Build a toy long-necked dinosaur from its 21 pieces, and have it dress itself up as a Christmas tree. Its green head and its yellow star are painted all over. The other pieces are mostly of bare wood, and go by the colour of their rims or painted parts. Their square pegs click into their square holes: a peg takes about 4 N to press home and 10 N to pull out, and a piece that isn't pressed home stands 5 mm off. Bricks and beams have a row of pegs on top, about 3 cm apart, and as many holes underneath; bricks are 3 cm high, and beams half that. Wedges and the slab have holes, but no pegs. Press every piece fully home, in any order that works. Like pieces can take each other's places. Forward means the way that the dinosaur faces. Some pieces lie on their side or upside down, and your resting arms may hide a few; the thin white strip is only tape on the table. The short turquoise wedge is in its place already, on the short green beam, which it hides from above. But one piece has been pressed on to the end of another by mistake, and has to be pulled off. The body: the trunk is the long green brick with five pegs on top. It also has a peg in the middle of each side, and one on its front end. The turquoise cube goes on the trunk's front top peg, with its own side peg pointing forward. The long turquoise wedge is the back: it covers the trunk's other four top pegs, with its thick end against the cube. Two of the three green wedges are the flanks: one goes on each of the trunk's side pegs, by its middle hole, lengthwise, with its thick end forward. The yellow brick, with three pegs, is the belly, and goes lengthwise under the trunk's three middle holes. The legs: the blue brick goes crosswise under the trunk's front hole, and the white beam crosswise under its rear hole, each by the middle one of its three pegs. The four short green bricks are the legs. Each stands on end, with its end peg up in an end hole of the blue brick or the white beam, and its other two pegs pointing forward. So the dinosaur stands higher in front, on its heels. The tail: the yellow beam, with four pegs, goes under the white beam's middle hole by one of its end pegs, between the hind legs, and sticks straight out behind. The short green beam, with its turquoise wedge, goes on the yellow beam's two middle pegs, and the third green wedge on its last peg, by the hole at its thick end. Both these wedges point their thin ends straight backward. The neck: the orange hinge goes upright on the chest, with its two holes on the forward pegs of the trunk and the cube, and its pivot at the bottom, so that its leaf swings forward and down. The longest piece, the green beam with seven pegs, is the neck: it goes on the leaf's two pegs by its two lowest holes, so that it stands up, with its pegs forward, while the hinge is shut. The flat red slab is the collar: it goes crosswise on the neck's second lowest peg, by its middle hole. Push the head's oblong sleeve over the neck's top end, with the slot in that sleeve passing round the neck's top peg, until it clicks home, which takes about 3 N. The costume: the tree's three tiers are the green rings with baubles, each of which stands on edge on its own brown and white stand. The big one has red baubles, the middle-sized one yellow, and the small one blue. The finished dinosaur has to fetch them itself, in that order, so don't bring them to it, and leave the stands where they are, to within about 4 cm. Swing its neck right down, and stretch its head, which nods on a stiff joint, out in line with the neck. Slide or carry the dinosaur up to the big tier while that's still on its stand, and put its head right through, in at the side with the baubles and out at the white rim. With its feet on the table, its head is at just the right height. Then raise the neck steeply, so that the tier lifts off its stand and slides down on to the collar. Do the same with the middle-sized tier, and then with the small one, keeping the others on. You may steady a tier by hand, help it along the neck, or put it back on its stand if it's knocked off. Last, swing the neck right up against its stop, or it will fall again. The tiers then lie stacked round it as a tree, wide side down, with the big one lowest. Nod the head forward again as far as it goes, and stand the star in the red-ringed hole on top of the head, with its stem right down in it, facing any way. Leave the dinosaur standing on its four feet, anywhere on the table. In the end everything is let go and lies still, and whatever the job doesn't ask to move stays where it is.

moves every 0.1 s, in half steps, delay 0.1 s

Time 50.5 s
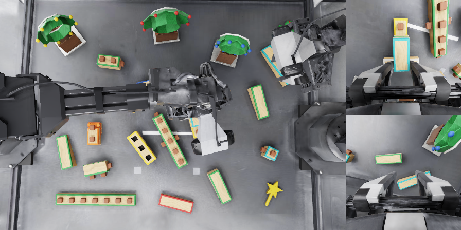C585 R564647291476597493474500596040 L516664272498600499403498474031

L500508500
L500510498
L500506498
L500506498
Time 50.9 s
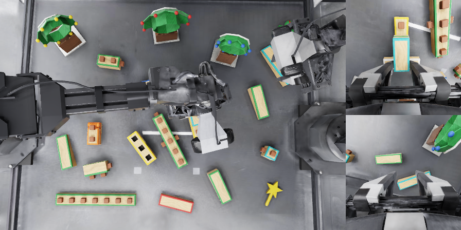C585 R564647291476597493474500596040 L516665272499600499403499474031

hold
hold
L500504500
L500504500
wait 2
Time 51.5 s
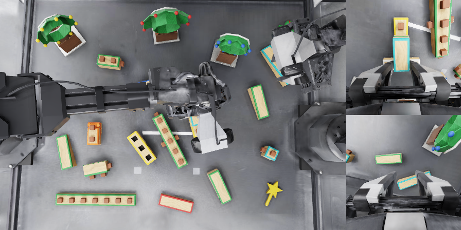C585 R564647291476597493474500596040 L516666272498600499403498474031

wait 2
L502504500
L500506500498502498490
L500506500
L502500500
L500498502500498500490
L499498506
